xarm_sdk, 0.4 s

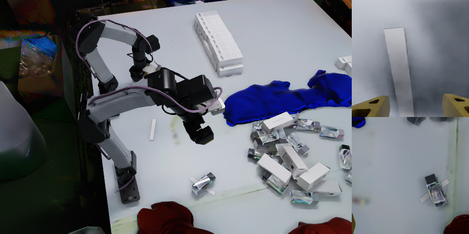R 276 -251 319, 48 0 -88, 3 -100 1, 94. L 177 280 41, -1 -1 -100, -66 -75 2, 40. Camera 38 -748 1086, 18 58 -80, 96 -29 0
right.set_servo_cartesian([276.1, -250.8, 318.8, 179.2, -28.9, 2.2])
right.set_gripper_position(850)
left.set_servo_cartesian([176.7, 279.8, 41.1, 179.0, -0.1, -41.3])
left.set_gripper_position(360)

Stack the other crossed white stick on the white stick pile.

right.set_servo_cartesian([276.1, -250.7, 318.9, 179.2, -28.9, 2.2])
left.set_servo_cartesian([179.6, 290.5, 21.8, 179.9, 0.4, -38.2])
left.set_gripper_position(364)
